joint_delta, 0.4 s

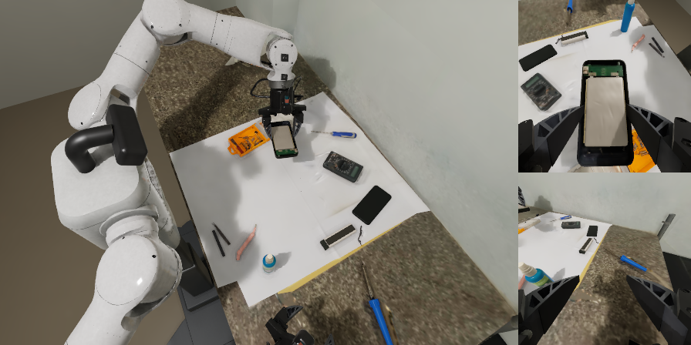R joints 10 54 -9 -128 53 30 44, 269 -423 170, 75 27 -60, 37 -93 5, 80. L joints 150 59 -133 -75 -65 0 -68, 463 101 150, -14 -46 -88, -96 28 1, 75. Camera 147 -402 919, 21 46 -86, 91 -42 0

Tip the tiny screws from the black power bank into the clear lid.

R512360435518462480385500 L500500500500500500500459
